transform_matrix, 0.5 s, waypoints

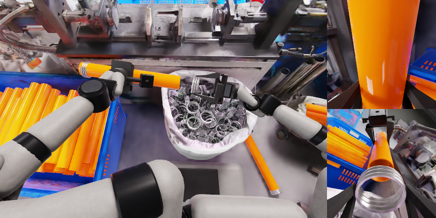R 404 48 602, 16 99 1, 83 -14 55, 60. L 446 298 597, 61 -8 -79, -78 12 -61, 45. Camera 80 140 1131, 40 4 -92, 3 -100 -3
right matrix: -0.539 0.827 0.158 0.404 0.080 -0.136 0.987 0.048 0.838 0.545 0.007 0.602; gripper: 0.060
left matrix: -0.149 -0.779 0.609 0.446 -0.989 0.125 -0.083 0.298 -0.011 -0.615 -0.789 0.597; gripper: 0.045

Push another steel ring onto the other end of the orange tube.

right matrix: -0.535 0.829 0.160 0.410 0.091 -0.132 0.987 0.070 0.840 0.543 -0.004 0.596; gripper: 0.019
left matrix: -0.150 -0.779 0.609 0.446 -0.989 0.125 -0.084 0.298 -0.011 -0.615 -0.789 0.597; gripper: 0.000
